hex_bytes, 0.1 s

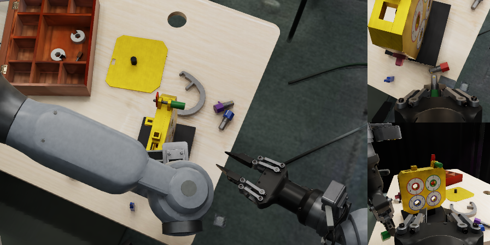R 81 892 293, -79 26 55, 58 4 81, 31. L -7 970 221, 0 99 16, 100 -1 7, 14. Camera 1015, 0 92 39, 100 0 0

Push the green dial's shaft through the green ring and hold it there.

80B7F97EE7B5820832A9580F8197BB7E880F7D5FFF
